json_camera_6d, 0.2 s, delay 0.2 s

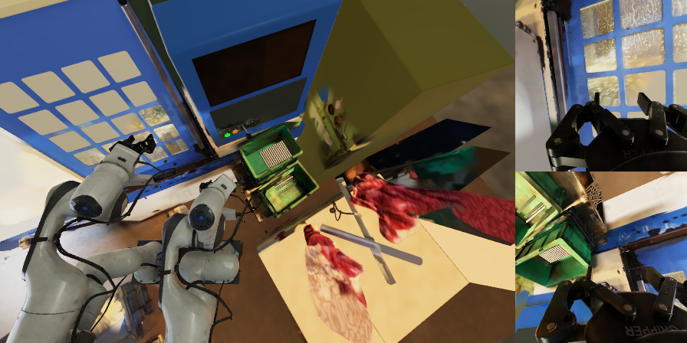R -159 47 829, -2 -22 97, -100 1 -2, 88. L -447 -132 725, -5 -65 76, -100 6 -2, 67. Camera 1206, 0 -28 -96
{"right": {"position": [-0.159, 0.047, 0.829], "rotation": [0.002, 0.975, 0.224, -1.000, 0.007, -0.021], "gripper": 0.088}, "left": {"position": [-0.447, -0.132, 0.725], "rotation": [0.031, 0.757, 0.653, -0.998, 0.056, -0.017], "gripper": 0.067}}

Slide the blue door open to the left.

{"right": {"position": [-0.159, 0.047, 0.829], "rotation": [0.002, 0.975, 0.224, -1.000, 0.007, -0.021], "gripper": 0.088}, "left": {"position": [-0.404, -0.180, 0.703], "rotation": [0.038, 0.698, 0.715, -0.997, 0.071, -0.017], "gripper": 0.061}}
